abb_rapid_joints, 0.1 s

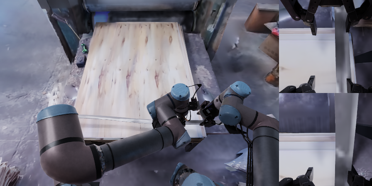R joints 58 -105 122 -98 -78 -120, 379 -340 196, 0 27 -96, -100 3 1, 65. L joints 24 -70 91 -124 -93 -154, 383 -230 196, 4 -22 -97, -100 2 -5, 60. Camera 8 6 1016, 56 1 -83, -1 -100 -1
T_ROB_R: MoveAbsJ [58.2,-105.2,121.7,-98.4,-77.7,-120.1], vmax, fine, tool0;
T_ROB_R: g_MoveTo 65.2;
T_ROB_L: MoveAbsJ [24.5,-70.2,90.7,-123.7,-93.4,-154.0], vmax, fine, tool0;
T_ROB_L: g_MoveTo 60.1;

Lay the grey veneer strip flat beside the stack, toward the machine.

T_ROB_R: MoveAbsJ [58.2,-105.2,121.7,-98.4,-77.6,-120.1], vmax, fine, tool0;
T_ROB_R: g_MoveTo 24.4;
T_ROB_L: MoveAbsJ [24.4,-70.1,90.4,-123.6,-93.4,-154.1], vmax, fine, tool0;
T_ROB_L: g_MoveTo 87.4;
